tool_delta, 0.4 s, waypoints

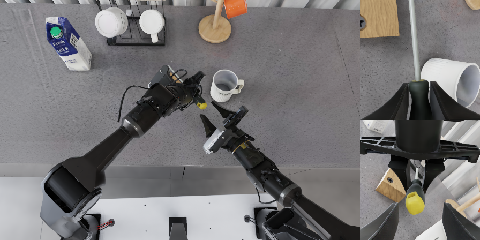R 97 647 246, -54 19 82, 58 -63 52, 48. L 40 671 324, 37 80 47, 62 -59 51, 21. Camera 789, 1 94 33, 100 -1 0

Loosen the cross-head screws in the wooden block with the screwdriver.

R500500500500500500499 L505511489494504500479
